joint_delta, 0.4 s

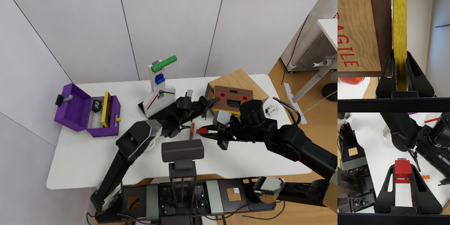R joints 45 74 -74 33 20 -16, 170 -77 264, 31 79 -54, 94 -33 5, 22. L joints -53 133 -84 -47 -13 -88, 355 -174 175, 42 -91 0, 0 0 100, 16. Camera -85 49 829, 52 -1 -86, -5 -100 -2

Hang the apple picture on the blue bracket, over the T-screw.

R500500500500500500478 L500502501493500500484
